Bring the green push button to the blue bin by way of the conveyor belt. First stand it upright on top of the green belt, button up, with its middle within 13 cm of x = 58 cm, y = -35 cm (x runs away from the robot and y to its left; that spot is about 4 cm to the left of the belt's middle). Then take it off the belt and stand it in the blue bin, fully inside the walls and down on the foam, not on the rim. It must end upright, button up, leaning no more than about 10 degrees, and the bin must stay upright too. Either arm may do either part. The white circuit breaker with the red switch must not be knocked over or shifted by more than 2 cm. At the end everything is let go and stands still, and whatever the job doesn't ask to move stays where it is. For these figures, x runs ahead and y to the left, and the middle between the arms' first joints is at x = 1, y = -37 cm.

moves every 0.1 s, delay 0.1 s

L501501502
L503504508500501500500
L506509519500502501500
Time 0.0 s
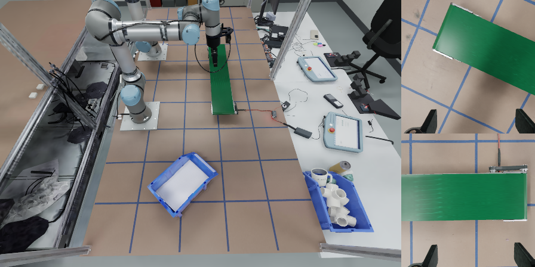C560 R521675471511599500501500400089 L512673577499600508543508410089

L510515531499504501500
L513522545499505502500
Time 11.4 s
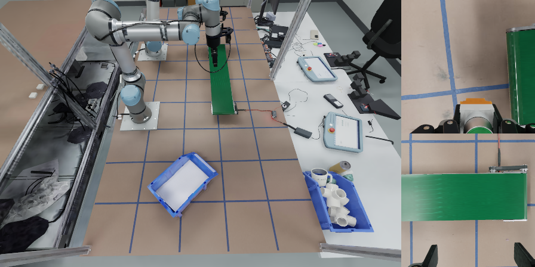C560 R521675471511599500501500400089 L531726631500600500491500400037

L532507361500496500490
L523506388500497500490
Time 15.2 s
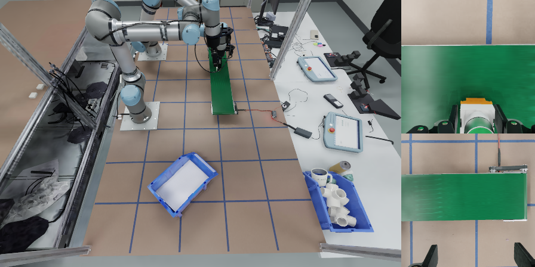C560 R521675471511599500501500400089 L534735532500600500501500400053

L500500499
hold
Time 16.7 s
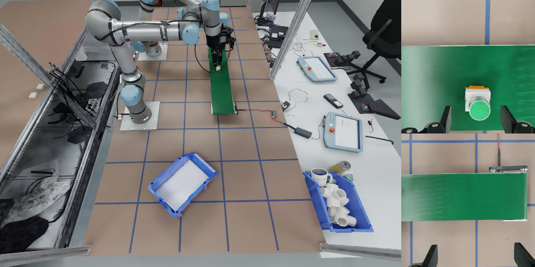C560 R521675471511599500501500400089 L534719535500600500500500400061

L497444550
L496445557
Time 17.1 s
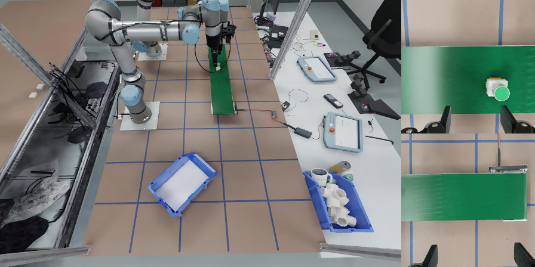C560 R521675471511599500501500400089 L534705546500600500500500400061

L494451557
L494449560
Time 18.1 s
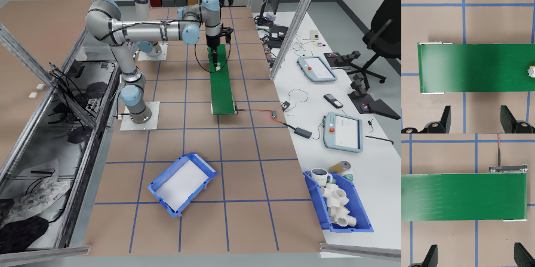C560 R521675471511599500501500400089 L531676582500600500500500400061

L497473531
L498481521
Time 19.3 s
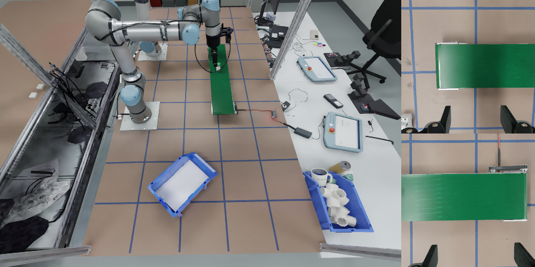C560 R521675471511599500501500400089 L530667591500600500501500400061

hold
hold
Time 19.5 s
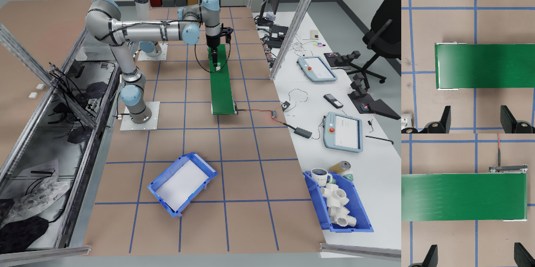C560 R521675471511599500501500400089 L530667591500600500501500400061

hold
hold
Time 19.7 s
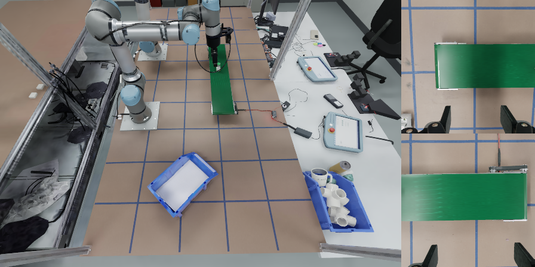C560 R521675472511599500501500400089 L530668591500600500501500400061

hold
R504505507
R515517526501500502500
R528537556501500503500
R538561590501500505500
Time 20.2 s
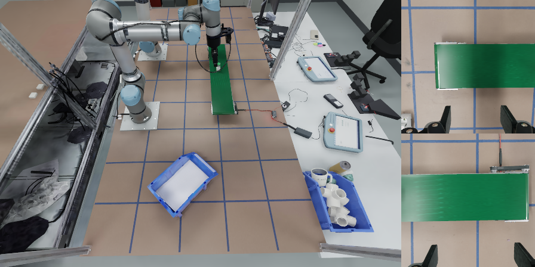C560 R522677474511599500501500400089 L530668591500600500501500400061

R532554580501500505500
R531572603500500506500
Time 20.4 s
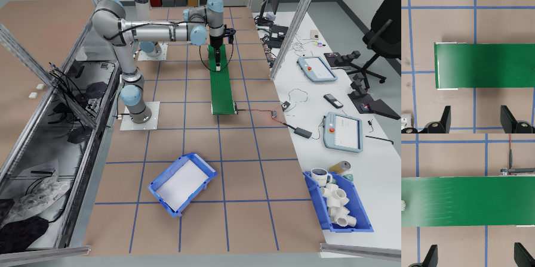C560 R526683482509600501501501400089 L530668591500600500501500400061

R525587619500500507500
R518573598500500505500
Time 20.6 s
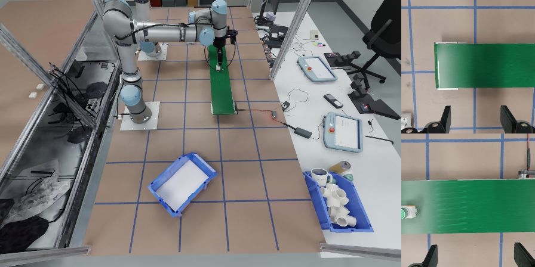C560 R530691494507600501501501400089 L530668591500600500501500400061

R510582607499500505500
R502581601499500505500
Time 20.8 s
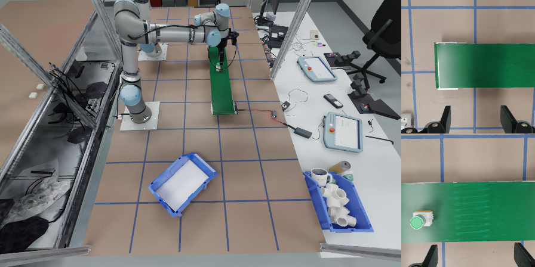C560 R533701507504600501501501400089 L530668591500600500501500400061

R499563578499500504500
R496552563499500503500
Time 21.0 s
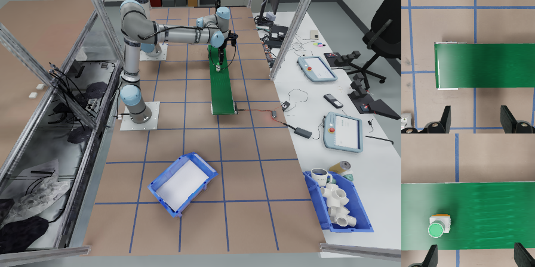C560 R534710519502600501501501400089 L530668591500600500501500400061

R497533540
R498520524
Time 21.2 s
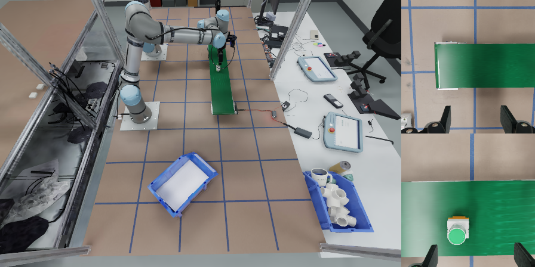C560 R533717527501600500501500400089 L530668591500600500501500400061

R499511513
R500506507
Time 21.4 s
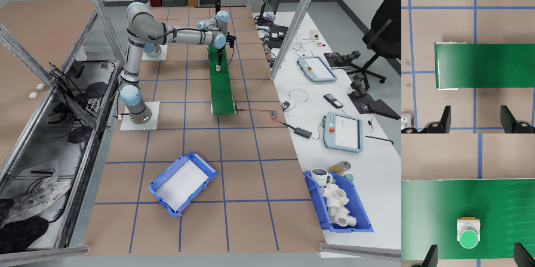C560 R533719531500600500501500400089 L530668591500600500501500400061

R500503503
R500502502
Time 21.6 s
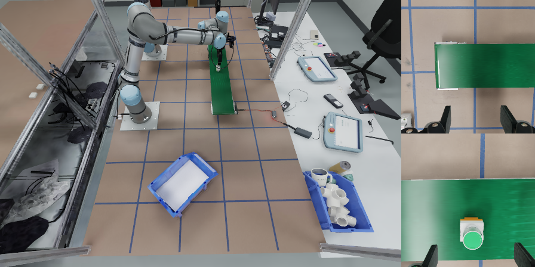C560 R533720532500600500501500400089 L530668591500600500501500400061

hold
hold
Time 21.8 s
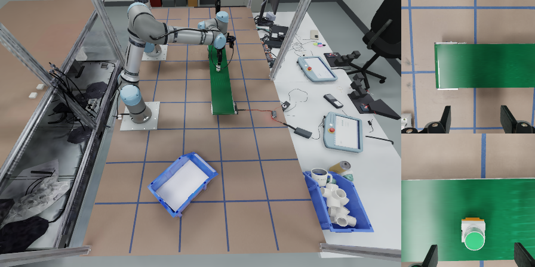C560 R533721532500600500501500400089 L530668591500600500501500400061

hold
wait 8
R500505499500500500471
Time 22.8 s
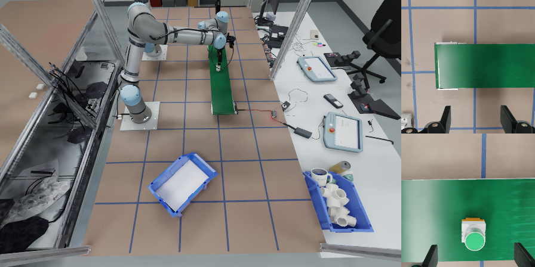C560 R533721532500600500501500400089 L530668591500600500501500400061

R501511500500500500471
R502517500500500500471
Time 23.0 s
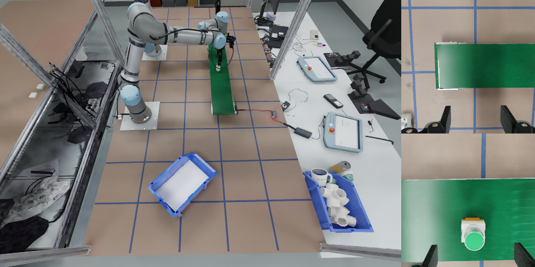C560 R533721532500600500501500400089 L530668591500600500501500400061

R502522501
R502526501500500500485
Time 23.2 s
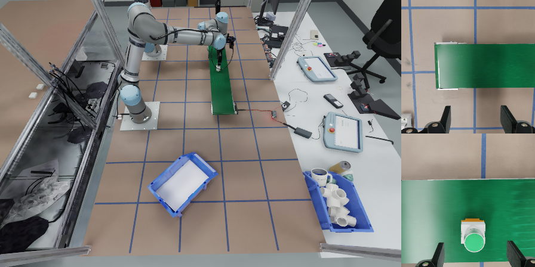C560 R533722532500600500501500400068 L530668591500600500501500400061

R502524501
R502524500
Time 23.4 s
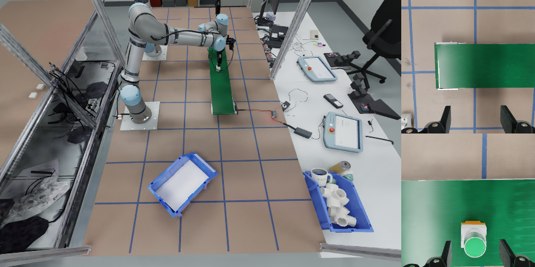C560 R533725532500600500501500400060 L530668591500600500501500400061

R501524500
R501525500
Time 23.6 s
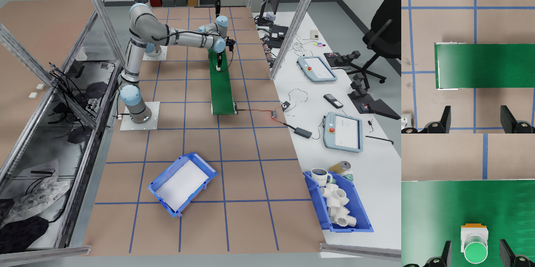C560 R533727532500600500501500400060 L530668591500600500501500400061

R500526500
R500523500
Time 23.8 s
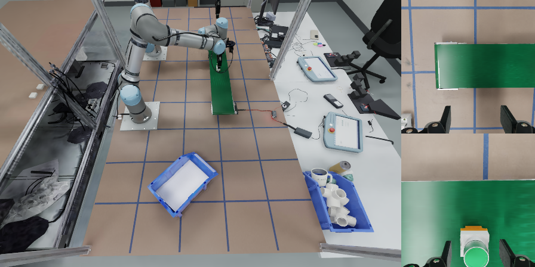C560 R533730532500600500501500400060 L530668591500600500501500400061

R500521500
R500515501500500500461
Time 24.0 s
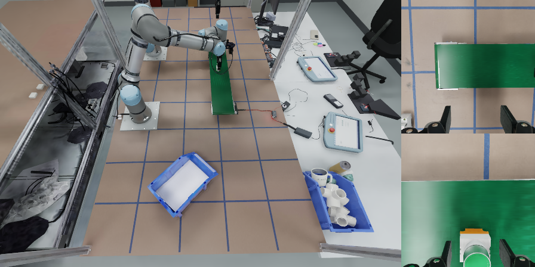C560 R533733532500600500501500400060 L530668591500600500501500400061

R500511501500500500461
R500507501500500500461
